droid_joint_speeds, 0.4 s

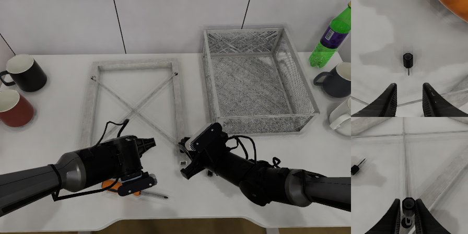R joints 42 94 -32 1 -28 -2, 298 -31 79, 63 60 -50, 68 -73 -1, 13. L joints -53 95 -56 40 50 87, 292 126 65, 47 17 -87, -31 95 1, 25. Camera 20 4 643, 54 -1 -84, -3 -100 0

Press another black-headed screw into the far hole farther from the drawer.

[0.00, 0.04, 0.00, 0.00, -0.04, 0.00, 1.00, 0.00, 0.00, 0.00, 0.00, 0.00, 0.00, 0.74]
